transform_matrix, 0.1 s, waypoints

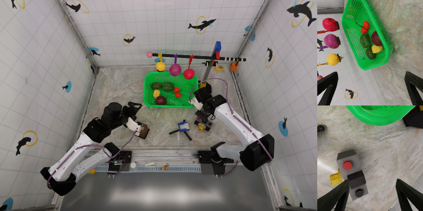R 232 -240 148, 34 -15 -93, 66 -67 35, 60. L 191 144 240, 63 -54 -56, -36 43 -83, 88. Camera -177 1 945, 50 4 -87, 1 -100 -4
right matrix: 0.672 0.657 0.341 0.232 0.729 -0.667 -0.151 -0.240 0.128 0.350 -0.928 0.148; gripper: 0.060
left matrix: -0.687 -0.361 0.630 0.191 -0.722 0.431 -0.540 0.144 -0.077 -0.827 -0.557 0.240; gripper: 0.088

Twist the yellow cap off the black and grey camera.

right matrix: 0.470 0.820 0.328 0.212 0.883 -0.434 -0.179 -0.239 -0.005 0.374 -0.928 0.142
left matrix: -0.500 -0.622 0.603 0.157 -0.866 0.351 -0.356 0.161 0.010 -0.700 -0.714 0.179
